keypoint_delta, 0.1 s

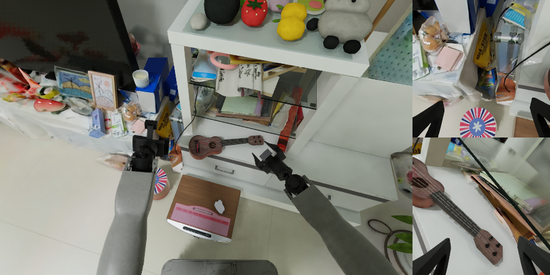R 231 760 420, -44 28 86, 70 -50 52, 68. L -215 714 440, -7 61 79, 99 15 -3, 89. Base. Camera 1290, 0 85 53, 100 0 0

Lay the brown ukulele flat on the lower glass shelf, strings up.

R501514519492513478458507487 L500500500 B500500500
